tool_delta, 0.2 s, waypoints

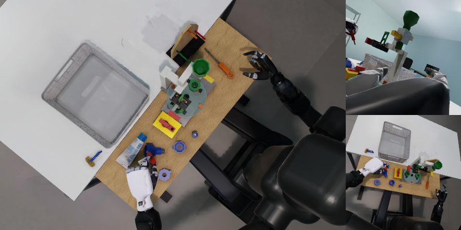R 270 1182 308, -90 -38 -22, -5 -40 91, 61, tips -31 85 163, -35 162 176, -32 94 110, -52 98 108, -68 101 103. L -71 1147 -36, 32 66 68, -37 -57 73, 14, tips -6 114 158, -5 155 166, 9 105 109, 27 109 111, 48 115 108. Camera 1351, 0 99 10, 100 0 0

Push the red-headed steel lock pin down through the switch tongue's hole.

R500500500 L480505512497492484486t500500500i500500500
